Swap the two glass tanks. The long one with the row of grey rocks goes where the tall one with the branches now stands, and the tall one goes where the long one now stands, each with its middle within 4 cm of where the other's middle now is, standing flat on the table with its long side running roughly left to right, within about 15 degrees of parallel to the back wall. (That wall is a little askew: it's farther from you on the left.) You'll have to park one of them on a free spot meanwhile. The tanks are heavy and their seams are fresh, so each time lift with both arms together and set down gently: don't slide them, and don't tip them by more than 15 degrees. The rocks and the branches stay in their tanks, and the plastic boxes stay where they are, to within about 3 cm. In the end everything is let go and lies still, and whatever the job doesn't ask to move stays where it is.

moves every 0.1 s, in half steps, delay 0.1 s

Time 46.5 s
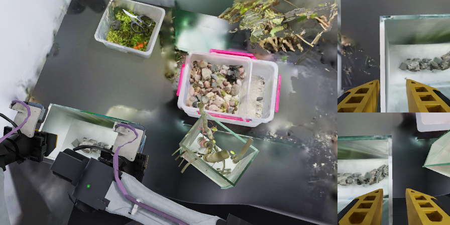C574 R467677273513589544596500471029 L408679287515589544596497474033

R529420433497502506506 L555396474498508482505
R566410424492506517506 L613406483491512467505
R604402435495514535506 L660430492483518452506
R613380452501518554500 L679446498478518444500
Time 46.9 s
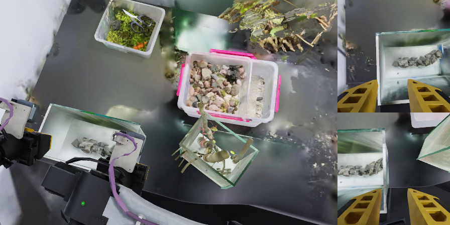C574 R474668264512591541595501469036 L419665285526587542594488467039

R620386462504518562505 L676456504476512443505
R615406470507518564500 L673462511474508443500
R616432474506512560505 L672462531481508446500
R614446474506506558500 L668462550489508447500
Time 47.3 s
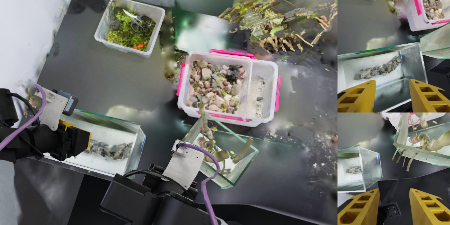C574 R497653257493591542588526460042 L447659285551581529583462459043

R614456480510504559505 L670468552489508449500
R615464484512500561500 L674472547487506449500
R606482492519496562500 L675480541485506452500
R594496497522492562500 L673488537484504454500
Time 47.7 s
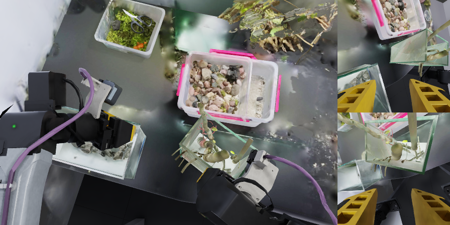C574 R523650255475585546571548449046 L475656288570569518568442455043

R561514506526484555500 L655502529483502462500
R532520512531474548500 L641510527486500468500
R488516518533462536500 L602512526493496477500
R466504519536460525500 L570514527498494484500
